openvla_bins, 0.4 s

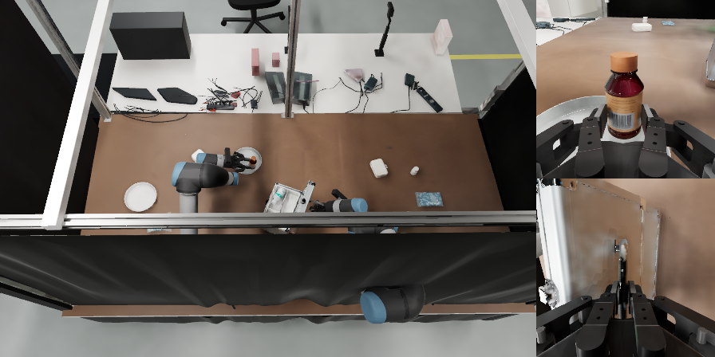R 231 156 1960, -65 11 76, 68 54 50, 10. L -117 -89 2279, 93 7 36, 11 89 -45, 38. Camera 2055, 0 -45 -89

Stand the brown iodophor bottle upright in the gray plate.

128 128 128 128 128 128 0 128 129 131 127 128 128 175
